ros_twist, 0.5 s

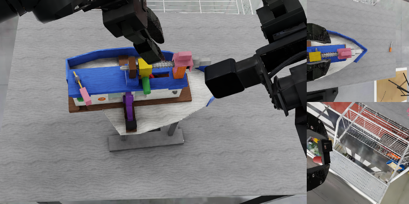R 558 -242 459, 96 -5 -29, 26 57 78, 55. L 497 -77 334, 0 -49 -87, -100 2 -1, 36. Camera 153 3 867, 40 -10 -91, -6 -99 8

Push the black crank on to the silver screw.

right_twist: {linear: {x: -0.058, y: 0.013, z: -0.026}, angular: {x: 0.65, y: -0.23, z: -0.84}}
right_gripper: {position: 0.014}
left_twist: {linear: {x: 0.000, y: 0.000, z: 0.000}, angular: {x: 0.00, y: 0.00, z: 0.00}}
left_gripper: {position: 0.036}
